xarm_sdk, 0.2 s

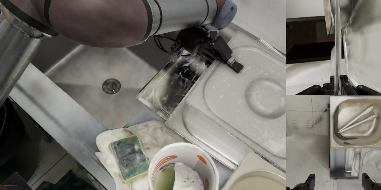R 370 -344 415, 46 0 -89, -1 100 0, 88. L 641 101 114, -2 -100 -4, 10 4 -99, 11. Camera 154 -5 758, 36 32 -88, 66 -75 0
right.set_servo_cartesian([370.2, -344.3, 414.8, 179.9, 27.6, -179.5])
right.set_gripper_position(850)
left.set_servo_cartesian([641.0, 101.3, 114.1, -92.3, 5.8, 178.8])
left.set_gripper_position(110)

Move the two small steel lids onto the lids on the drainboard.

left.set_servo_cartesian([642.4, 97.3, 112.1, -92.5, 5.7, 178.6])
left.set_gripper_position(0)
